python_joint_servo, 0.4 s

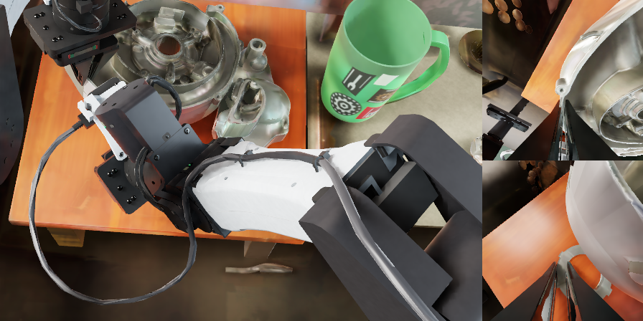R joints 44 101 44 5 2 3, 290 69 14, 46 40 -79, 65 -76 -1, 16. L joints -16 127 111 -86 -3 -50, 369 113 83, -19 11 -98, 54 -82 -20, 7. Camera -5 3 697, 39 -11 -91, -4 -99 10
right.servo_j([0.776, 1.771, 0.766, 0.089, 0.030, 0.058])
right.gripper.move(0.016)
left.servo_j([-0.279, 2.223, 1.940, -1.498, -0.052, -0.877])
left.gripper.move(0.007)

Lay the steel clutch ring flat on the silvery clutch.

right.servo_j([0.775, 1.771, 0.759, 0.077, 0.039, 0.061])
right.gripper.move(0.007)
left.gripper.move(0.000)
